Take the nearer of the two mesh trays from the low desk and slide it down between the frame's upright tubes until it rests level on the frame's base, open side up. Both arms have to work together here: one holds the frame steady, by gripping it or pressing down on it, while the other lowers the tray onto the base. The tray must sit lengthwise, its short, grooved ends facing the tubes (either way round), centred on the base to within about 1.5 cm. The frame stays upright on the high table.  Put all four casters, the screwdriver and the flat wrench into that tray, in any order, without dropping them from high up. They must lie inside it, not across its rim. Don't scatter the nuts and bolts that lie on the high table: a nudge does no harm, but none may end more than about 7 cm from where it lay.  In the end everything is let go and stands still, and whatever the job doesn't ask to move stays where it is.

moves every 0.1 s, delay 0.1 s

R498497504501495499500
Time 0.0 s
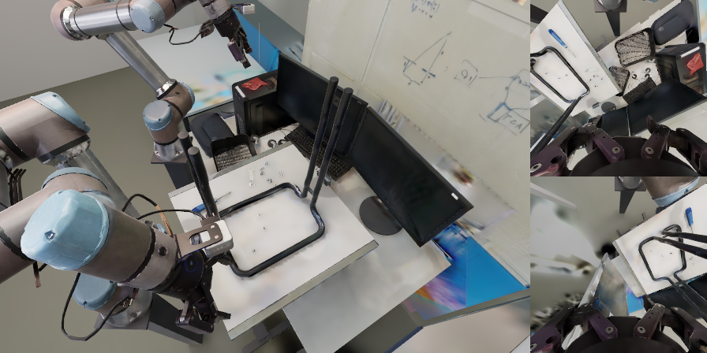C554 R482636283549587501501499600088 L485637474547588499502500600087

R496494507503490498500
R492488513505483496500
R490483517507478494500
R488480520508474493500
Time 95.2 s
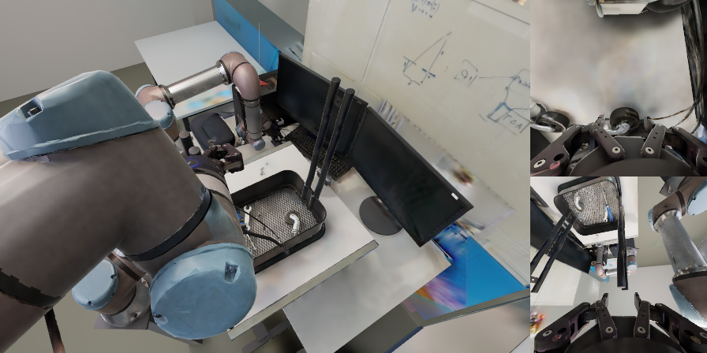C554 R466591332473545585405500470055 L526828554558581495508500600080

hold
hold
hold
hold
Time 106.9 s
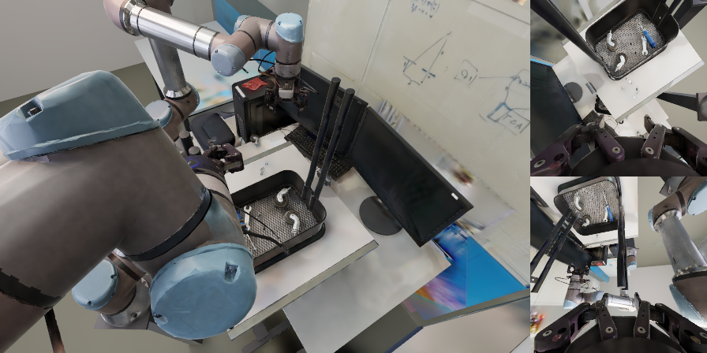C554 R466591332473545585405500470055 L517665440504600500401504514080

L504482521494507498500
L502489512497504498500
L501494506
L501497502
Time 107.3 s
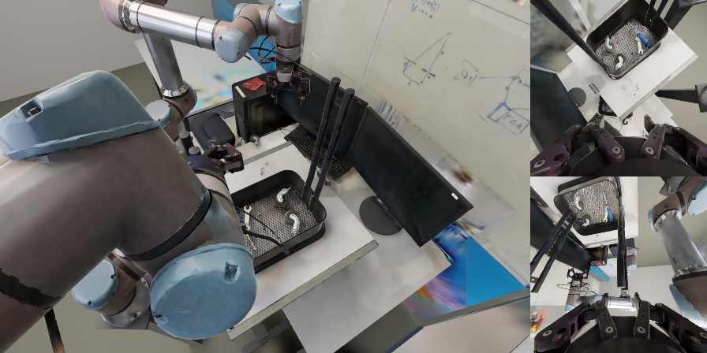C554 R466591332473545585405500470055 L518661445506600496402507519080

hold
hold
L504504501
L514516504499501501500
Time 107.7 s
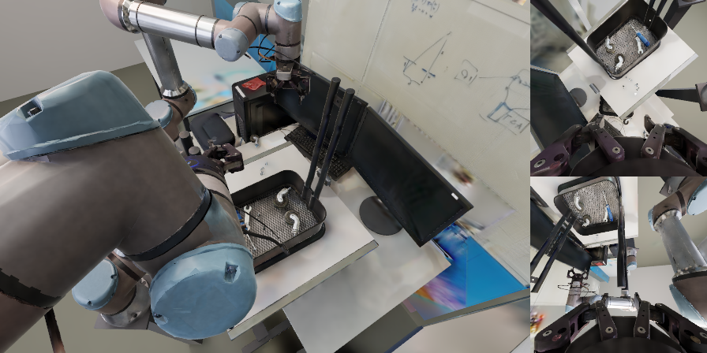C554 R466591332473545585405500470055 L518660445507600495402507520080

L530537510499503502500
L547564519499505504500
L563592531498507504500
L573620546497508505500
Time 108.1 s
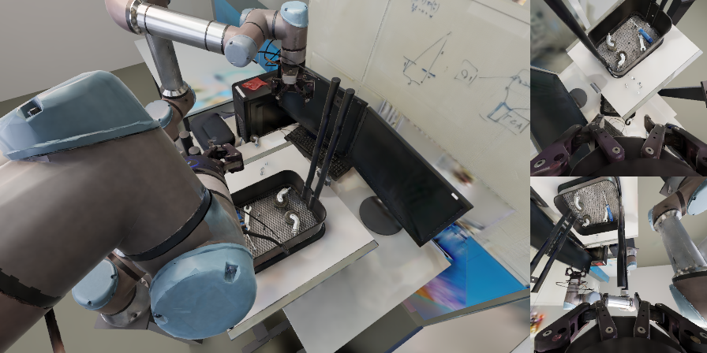C554 R466591332473545585405500470055 L526670448505600494403506522080

L558601540497507504500
L557622553496507504500
L539593541497505503500
L539620556496507504500
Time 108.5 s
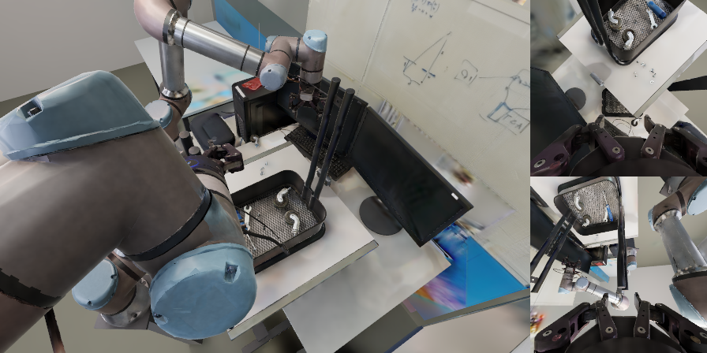C554 R466591332473545585405500470055 L541696459502600491404504528080

L527594544497505503500
L525625562496507503500
L517598549497505502500
L511629566495507502500
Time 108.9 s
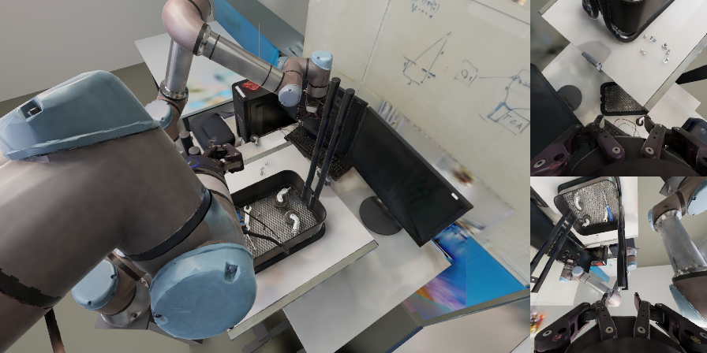C554 R466591332473545585405500470055 L549721472499599488406503533080

L505601552496505502500
L496630567495507502500
L493601551496505502500
L481627564495506501500
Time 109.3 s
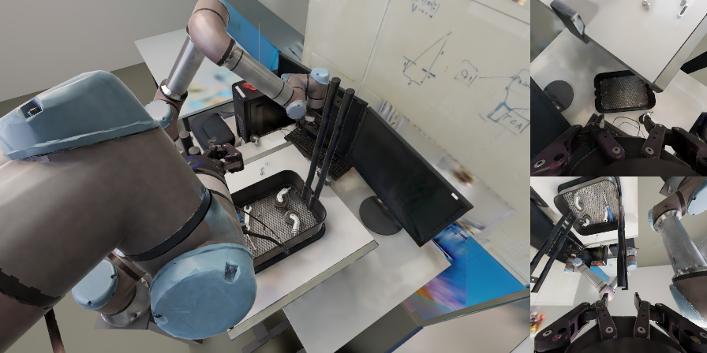C554 R466591332473546585405500470055 L551748486498599484407504538080

L482598549496505501500
L469620558494506501500
L473592544495504501500
L461609550494505500500
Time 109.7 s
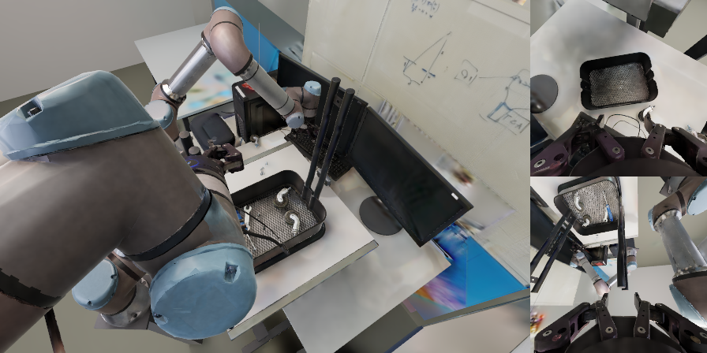C554 R466591332473546585405500470055 L546773500497598480409505542080

L452616551494505500500
L459594540495504500500
L453593538495504499500
L455581531496504499500
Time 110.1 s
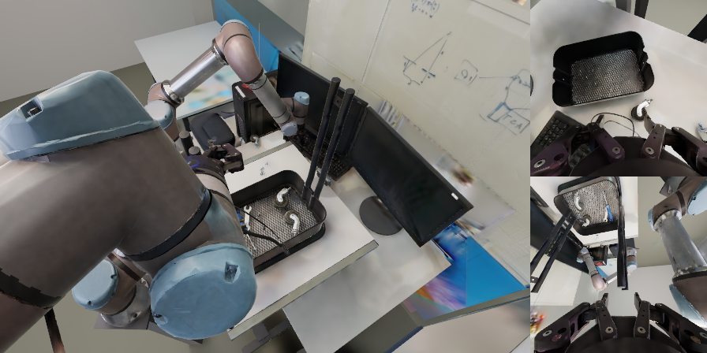C554 R466591332473546585405500470055 L537797511496597476411508545080

L462566524497503499500
L471547516498502500500
L480530508
L488517503
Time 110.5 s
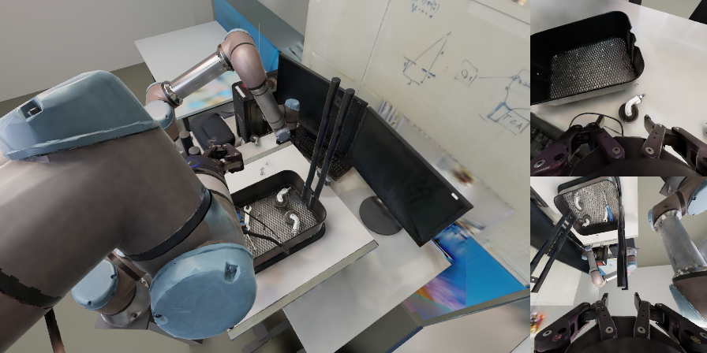C554 R466591332473546585405500470055 L529811516497597474412510547080

L492510501
L495506500
L496504499
L497503499
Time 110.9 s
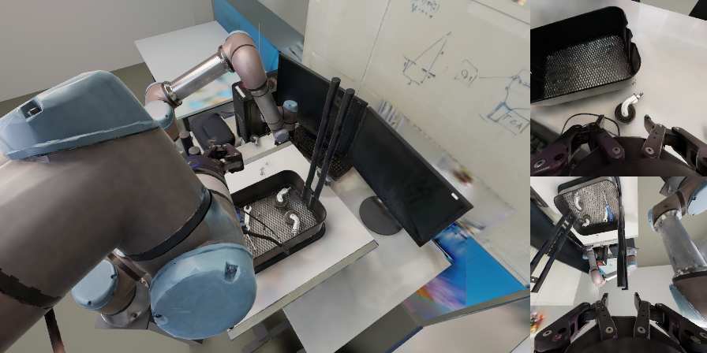C554 R466591332473546585405500470055 L528813517497596474412510547080

L498502499
hold
hold
hold
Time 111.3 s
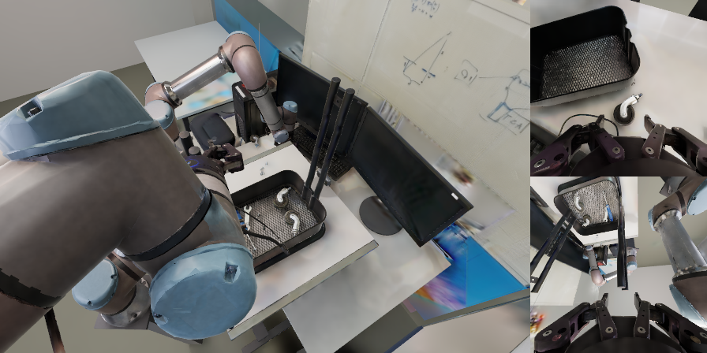C554 R466591332473546585405500470055 L527814517496596474412509547080

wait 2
L500514497
L498543493
L496558490
L497551492
L498537494
L499521496
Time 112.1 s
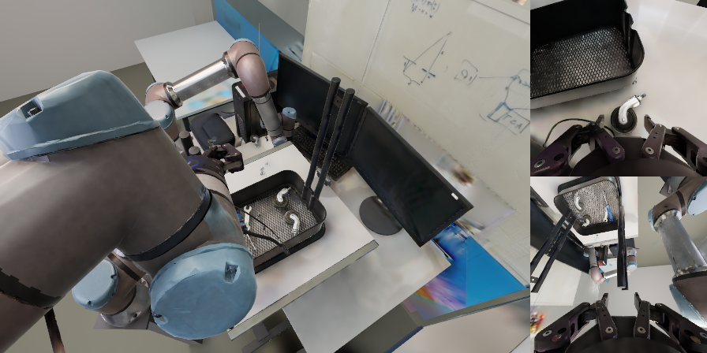C554 R466591332473546585405500470055 L526826515496596474412509547080

L500511498
L501505499
L501502500
hold
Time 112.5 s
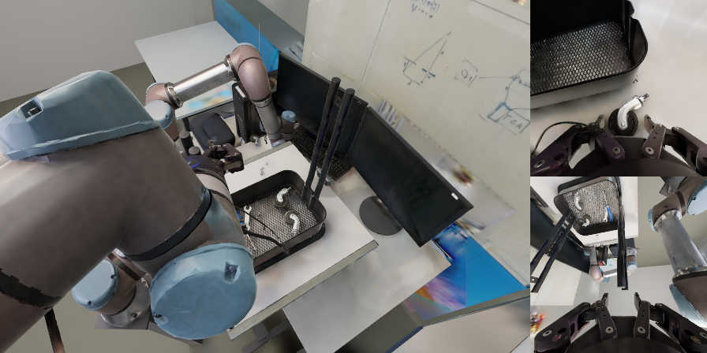C554 R466591332473546585405500470055 L526829514496596474412509547080

hold
hold
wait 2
L500499500500500500460
L500499500500500500460
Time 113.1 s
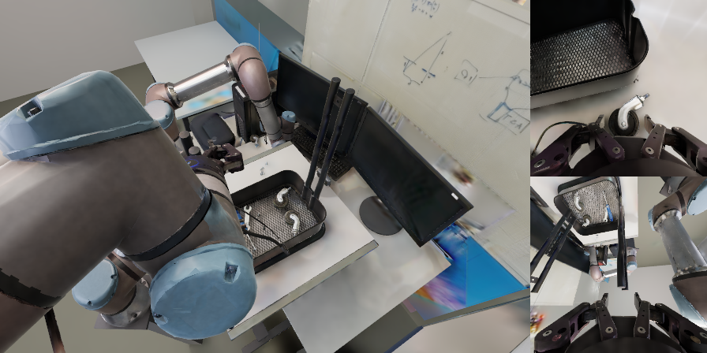C554 R466591332473546585405500470055 L526829514496596474412509547080

L500499500500500500460
hold
L500499500500500500460
L500499500500500500460
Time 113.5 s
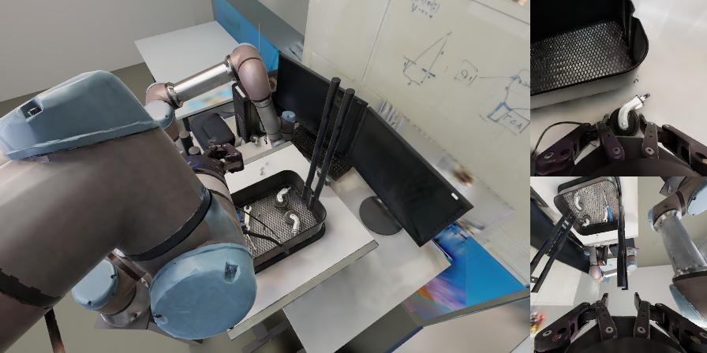C554 R466591332473546585405500470055 L526829514496596474412509547061

L500500500500500500460
L500500500500500500460
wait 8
L500485502
L500469504
L495447499500497500490
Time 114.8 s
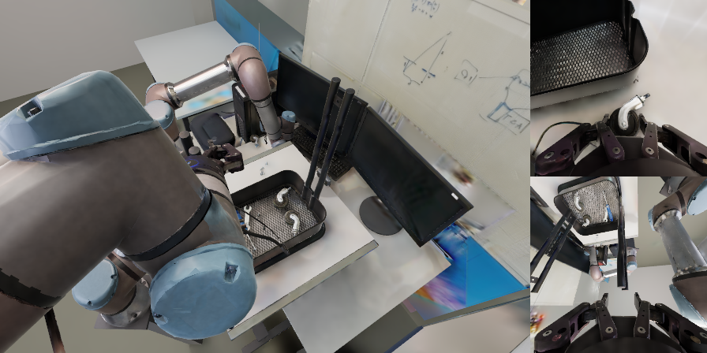C554 R466591332473546585405500470055 L526827514496596474412509547061

L489431494500495500490
L480422484500491500490
L472418475500487500490
L476436477500489500490
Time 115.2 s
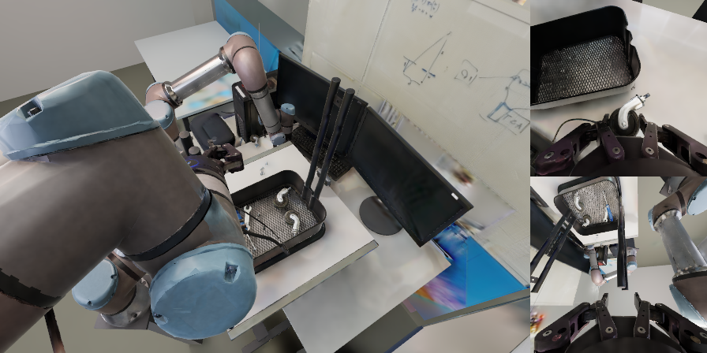C554 R466591332473546585405500470055 L523811512497596473410509542061

L473436473500488500490
L471435470500487499490
L468429466500485499490
L465423463500484499490
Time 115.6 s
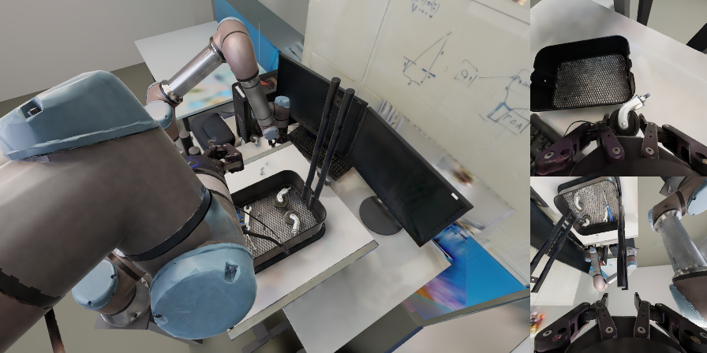C554 R466591332473546585405500470055 L516795506500596473406509533061

L472440471500487500490
L471438471499487500490
L470436470499486500490
L467429466499485500490
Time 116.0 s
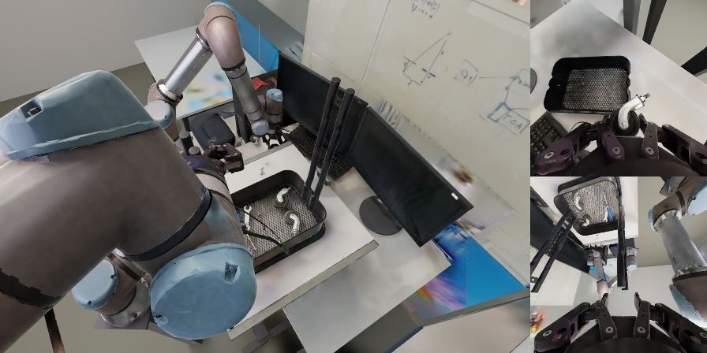C554 R466591332473546585405500470055 L509779498504596473403510521061

L464424463500483500490
L472440471500487500490
L470439470500487500490
L469437470500486500490
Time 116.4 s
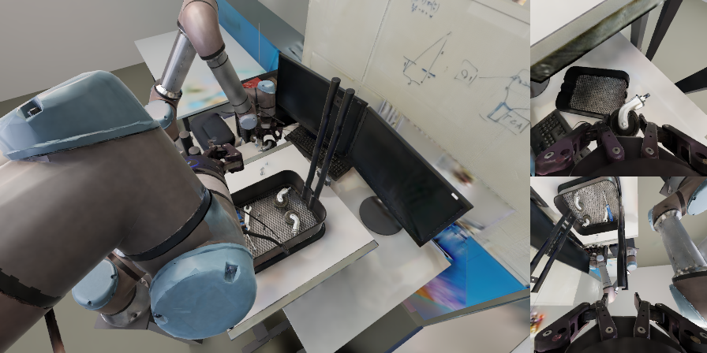C554 R466591332473546585405500470055 L502762490507596474401510509061

L468431464500485500490
L466425460500483500490
L474442468500487500490
L476442463500486500490
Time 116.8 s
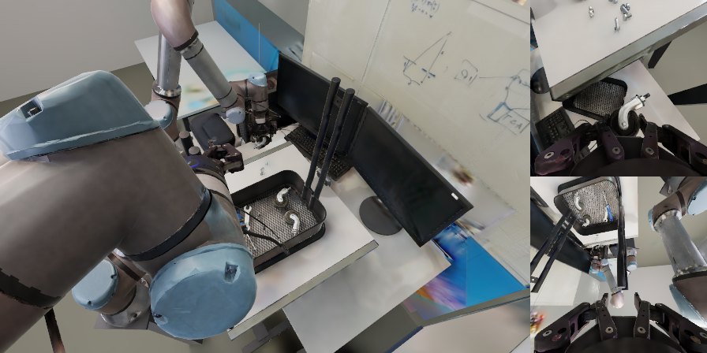C554 R466591332473546585405500470055 L494746482510596475401510496061

L477441459500486500490
L480437449500484500490
L481433442500483500490
L486449453500487500490
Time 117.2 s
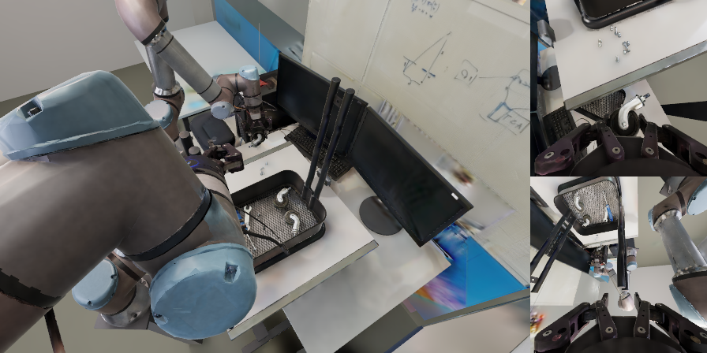C554 R466591332473546585405500470055 L490731471513596476402510485061

L489450449500486500490
L492451444500486500490
L494447436500485500490
L496444429500484500490
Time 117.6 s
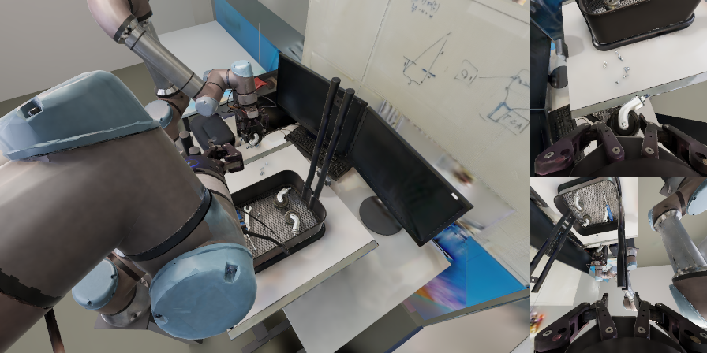C554 R466591332473546585405500470055 L487719458516596478404510473061

L498455444500487499490
L498454442500487499490
L499453439499486499490
L499448432499485500490
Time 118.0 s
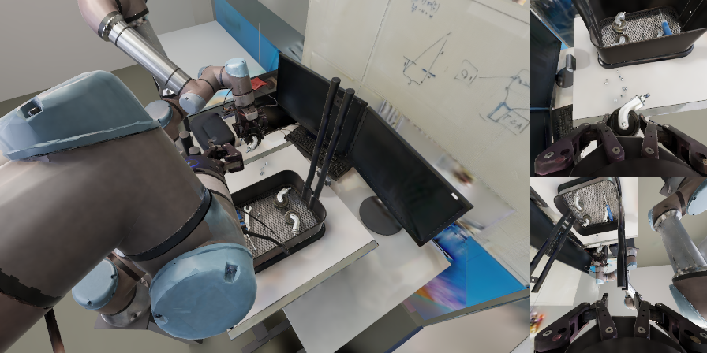C554 R466591332473546585405500470055 L487707444519596480408510462061

L499444427499483500490
L499456442500487500490
L498454441500487500490
L498453439500486500490
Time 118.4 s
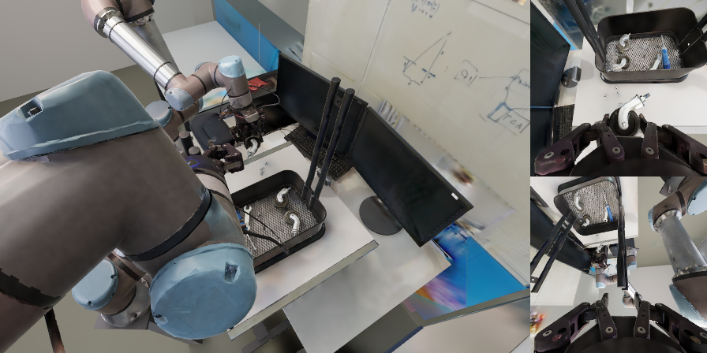C554 R466591332473546585405500470055 L487695428521596482413510451061

L499448433500485500490
L499444427500483499490
L499455442500487499490
L499455441500487500490
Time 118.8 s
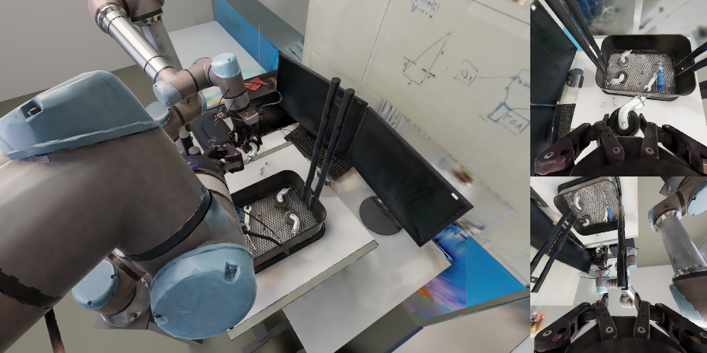C554 R466591332473546585405500470055 L487683412523596485420510441061

L499454439500487500490
L499456441500487500490
L499458444500487500490
L499469459500491500490
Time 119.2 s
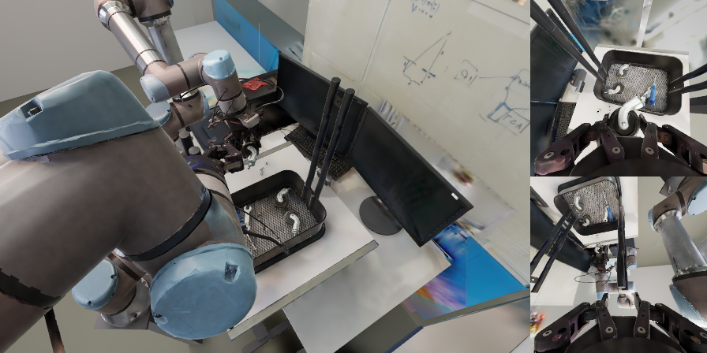C554 R466591332473546585405500470055 L487673398524596488427510432061

L499480473500494500490
L500489485500497500490
L500494492
L500497496
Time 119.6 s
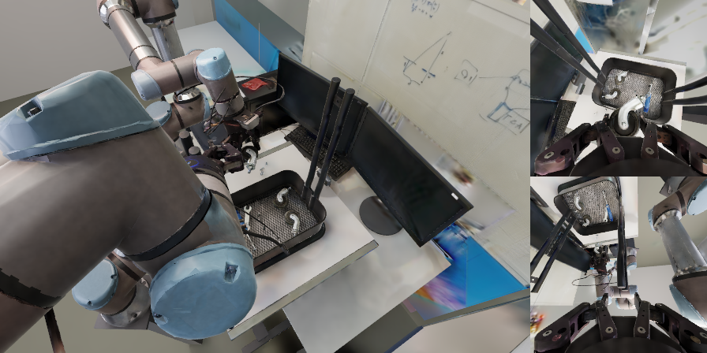C554 R466591332473546585405500470055 L486668392525596489430510429061

L500499498
hold
hold
hold
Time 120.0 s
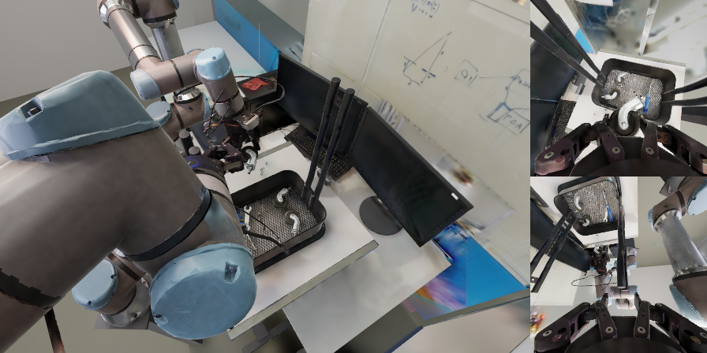C554 R466591332473546585405500470055 L486668391525596489431510429061

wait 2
L503505495
L512519480
L523541460
L535568440
L543594425
L535581438
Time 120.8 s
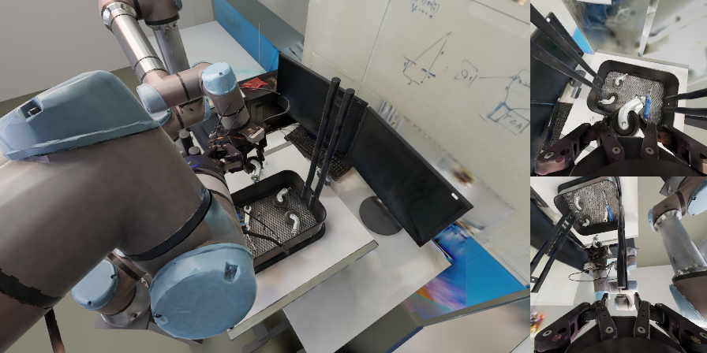C554 R466591332473546585405500470055 L493678381525596489430510429061

L535597436
L532607439
L524587453
L522594457
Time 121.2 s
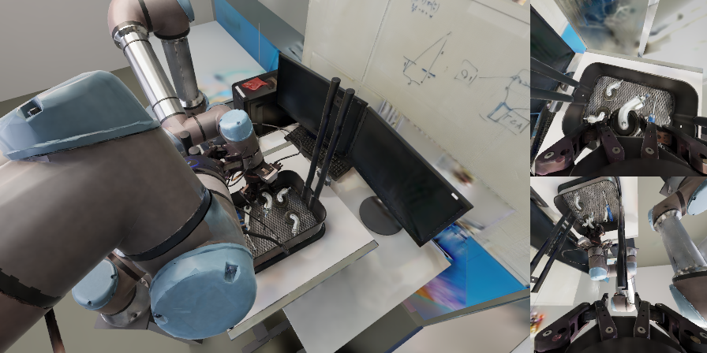C554 R466591332473546585405500470055 L501702365525596489430510429061

L517588465
L513575472
L509554481
L505534489
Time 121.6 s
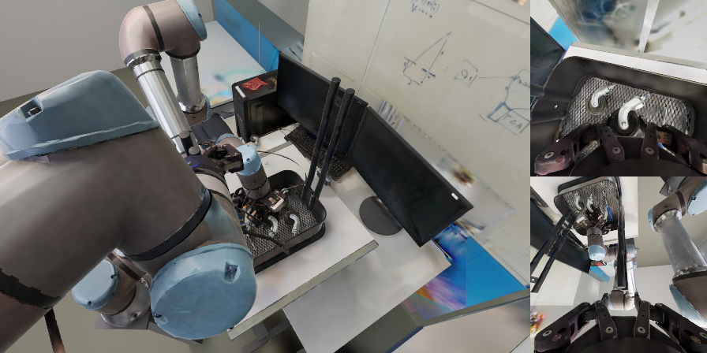C554 R466591332473546585405500470055 L505721358525596489430510429061

L502518494
L501509497
L501504498
hold
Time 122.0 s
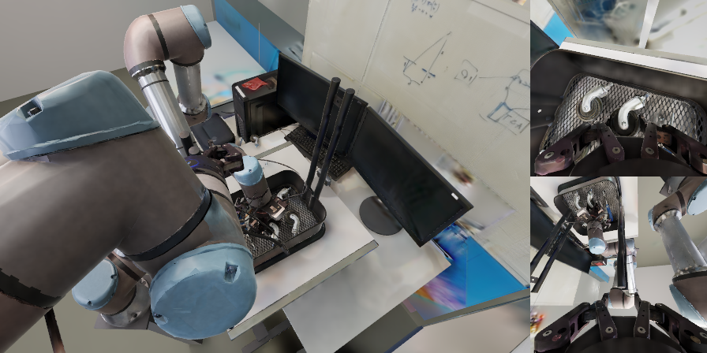C554 R466591332473546585405500470055 L506726356525596489430510429061

hold
hold
hold
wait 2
L500499501500500500514
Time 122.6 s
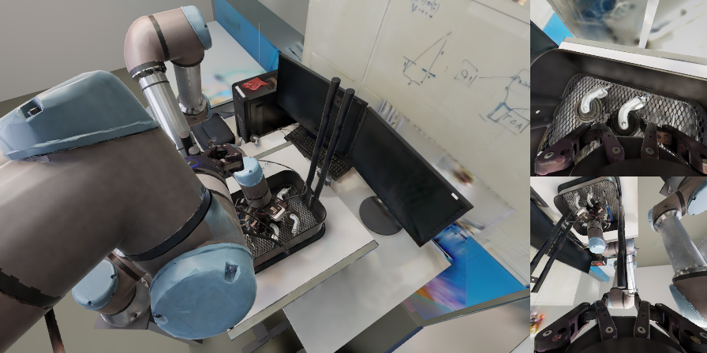C554 R466591332473546585405500470055 L506726356525596489430510429061

L499499501500500500509
L499499501500500500509
L499499501500500500509
L498485501500500500508
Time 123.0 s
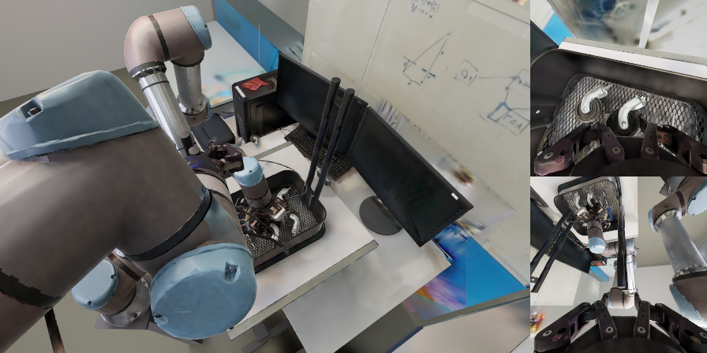C554 R466591332473546585405500470055 L506726356525596489430510429071

L496471502
L493450509
L492434514
L490430531
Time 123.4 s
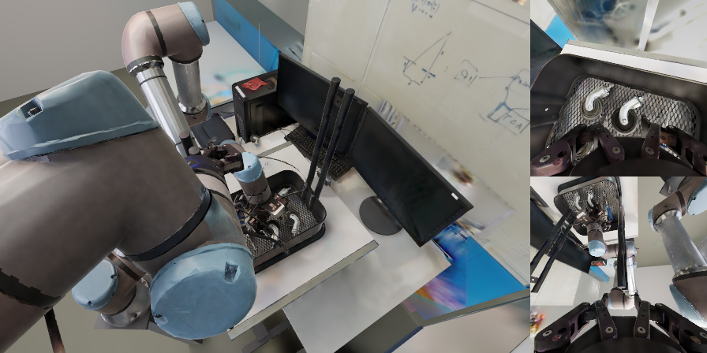C554 R466591332473546585405500470055 L505718357525596489430510429070

L489431546
L488437561500500500510
L487443571500500500510
L489458557500500500510
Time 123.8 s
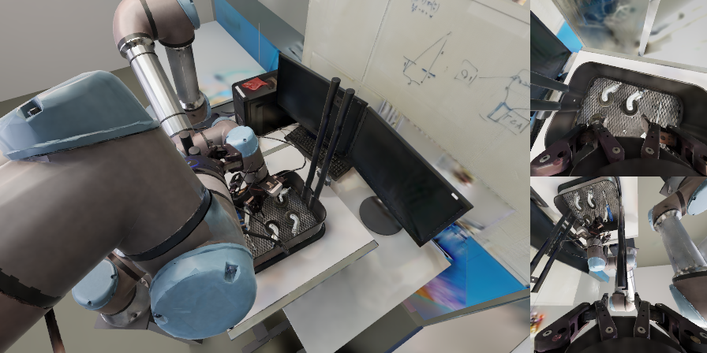C554 R466591332473546585405500470055 L502701368525596489430510429070

L489460559500500500510
L489460561
L488457568
L488453574
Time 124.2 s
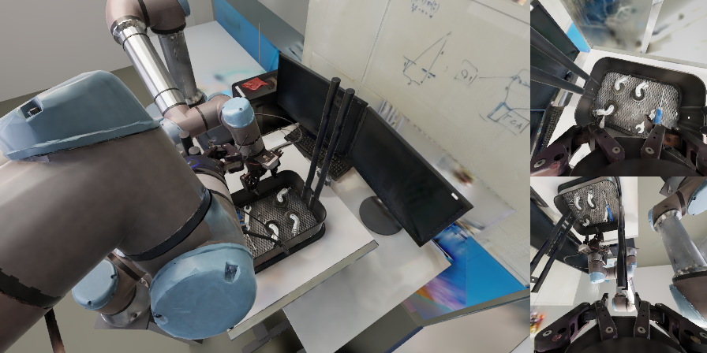C554 R466591332473546585405500470055 L499691383525596489431510429080

L487452577
L490463560
L489463560
L489461562
